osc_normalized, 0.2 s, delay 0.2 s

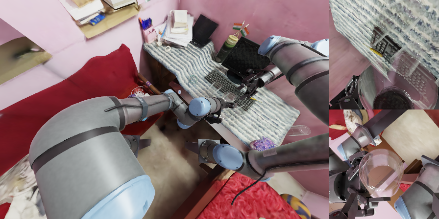R 346 -410 237, -57 74 -37, -33 -61 -72, 87. L 295 -337 216, 30 -75 -59, 35 66 -66, 73. Camera 69 13 754, 30 4 -95, 6 -100 -2

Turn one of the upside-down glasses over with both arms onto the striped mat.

[-0.027, -0.064, 0.055, 0.000, 0.000, 0.000, -0.99, 0.001, 0.001, 0.045, -0.038, 0.096, 0.081, 0.26]
